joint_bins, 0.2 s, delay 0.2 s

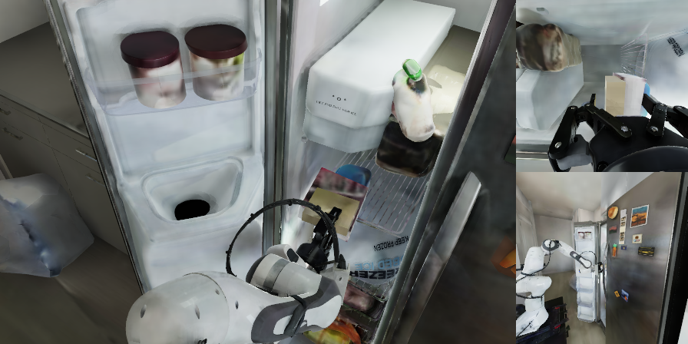R joints 71 25 -62 -122 -160 138 94, 737 108 93, 100 -4 4, 4 0 -100, 88. Camera 41 -87 905, 63 38 -68, 51 -86 0

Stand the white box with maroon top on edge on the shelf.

127 128 129 128 128 127 127 99
